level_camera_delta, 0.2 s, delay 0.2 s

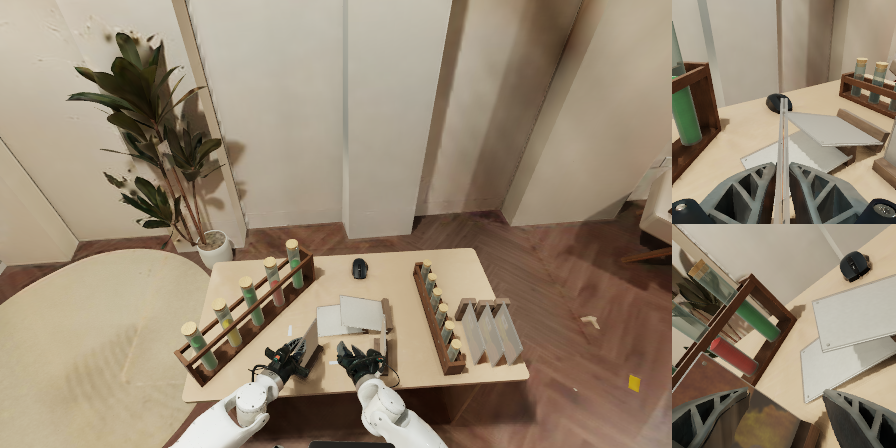R 15 1065 519, -34 34 88, 75 66 4, 52. L -130 1054 523, 45 30 84, 88 1 -48, 6. Camera 1243, -1 71 71, 100 2 0

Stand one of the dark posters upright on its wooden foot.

R520477489505507471499 L501512500500500499494
